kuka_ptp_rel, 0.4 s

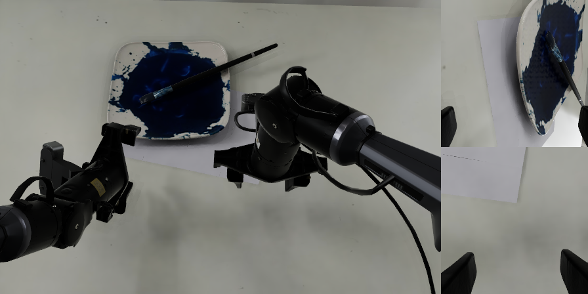R joints 33 108 -80 1 64 43, 283 -54 91, 2 4 -100, -5 -100 -4, 70. L joints -25 92 -25 -12 -22 -87, 330 174 74, 73 -22 -64, 61 -20 76, 98. Camera 1 13 723, 48 1 -88, 1 -100 0

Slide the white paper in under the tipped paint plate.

END
